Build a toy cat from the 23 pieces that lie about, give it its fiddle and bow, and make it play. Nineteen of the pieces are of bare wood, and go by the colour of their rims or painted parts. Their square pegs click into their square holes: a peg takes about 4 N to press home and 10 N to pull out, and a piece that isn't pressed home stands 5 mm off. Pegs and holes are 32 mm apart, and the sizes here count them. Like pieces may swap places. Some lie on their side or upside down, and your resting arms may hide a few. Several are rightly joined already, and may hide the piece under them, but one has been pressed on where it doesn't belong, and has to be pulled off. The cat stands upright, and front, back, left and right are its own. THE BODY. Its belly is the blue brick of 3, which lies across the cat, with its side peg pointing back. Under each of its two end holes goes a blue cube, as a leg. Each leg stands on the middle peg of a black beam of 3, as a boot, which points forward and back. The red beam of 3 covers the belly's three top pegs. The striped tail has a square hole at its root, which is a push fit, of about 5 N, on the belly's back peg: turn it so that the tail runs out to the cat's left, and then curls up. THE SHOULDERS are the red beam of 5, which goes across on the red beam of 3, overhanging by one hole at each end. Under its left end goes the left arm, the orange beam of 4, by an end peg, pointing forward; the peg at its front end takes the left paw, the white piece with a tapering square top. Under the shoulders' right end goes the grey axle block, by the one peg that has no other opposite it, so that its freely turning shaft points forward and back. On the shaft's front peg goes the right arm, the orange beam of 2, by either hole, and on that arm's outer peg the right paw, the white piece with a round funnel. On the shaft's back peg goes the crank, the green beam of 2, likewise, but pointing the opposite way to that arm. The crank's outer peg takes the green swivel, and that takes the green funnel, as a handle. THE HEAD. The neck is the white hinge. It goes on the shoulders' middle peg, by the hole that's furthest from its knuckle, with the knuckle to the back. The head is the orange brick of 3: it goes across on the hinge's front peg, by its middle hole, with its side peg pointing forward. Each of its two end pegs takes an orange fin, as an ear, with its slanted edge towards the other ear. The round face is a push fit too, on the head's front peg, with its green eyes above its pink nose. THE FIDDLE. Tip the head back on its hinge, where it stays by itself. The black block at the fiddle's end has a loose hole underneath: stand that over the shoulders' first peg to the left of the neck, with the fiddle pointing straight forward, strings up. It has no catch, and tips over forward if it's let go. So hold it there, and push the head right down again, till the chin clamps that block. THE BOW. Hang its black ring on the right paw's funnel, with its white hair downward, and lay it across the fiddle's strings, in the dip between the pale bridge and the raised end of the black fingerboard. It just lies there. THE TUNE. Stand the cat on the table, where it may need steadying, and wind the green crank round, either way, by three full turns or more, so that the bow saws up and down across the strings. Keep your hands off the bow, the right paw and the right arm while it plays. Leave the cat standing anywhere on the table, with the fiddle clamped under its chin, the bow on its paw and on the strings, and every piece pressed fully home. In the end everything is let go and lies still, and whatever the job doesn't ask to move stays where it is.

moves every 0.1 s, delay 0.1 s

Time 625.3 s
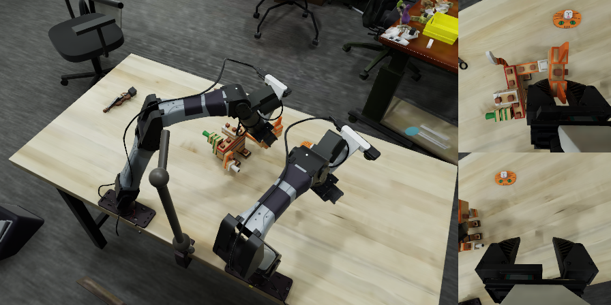C551 R561715397533586539566509425077 L527721452535588533567502425031

L428457516501489498490
L435469513500489499490
L442478511499490498490
L464495506499494499490
